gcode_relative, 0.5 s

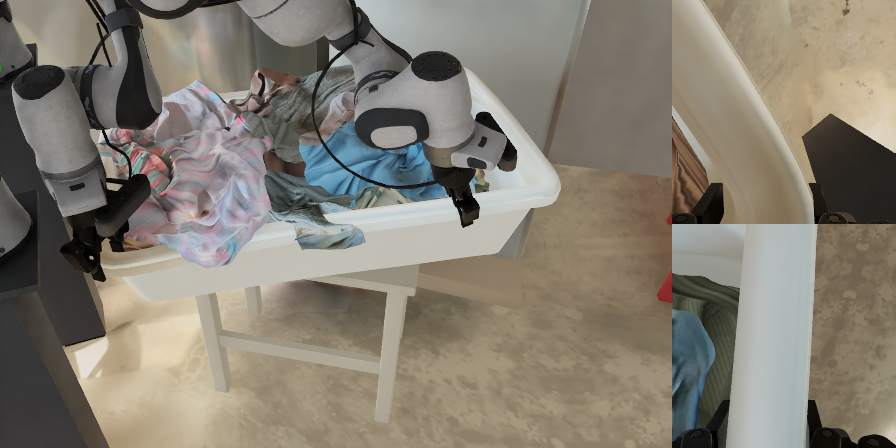R 785 -387 201, 34 8 -94, -10 -99 -12, 46. L 153 -272 175, 3 -4 -100, -64 -76 1, 55. Camera 250 -1094 901, 28 70 -65, 93 -36 1

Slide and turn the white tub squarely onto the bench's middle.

T1 G91 G1 X-8.0 Y-3.8 Z-1.2 A0.0 B0.1 C-1.5 S8.7
T2 G91 G1 X-3.2 Y13.4 Z1.3 A-0.2 B0.2 C-1.5 S12.6
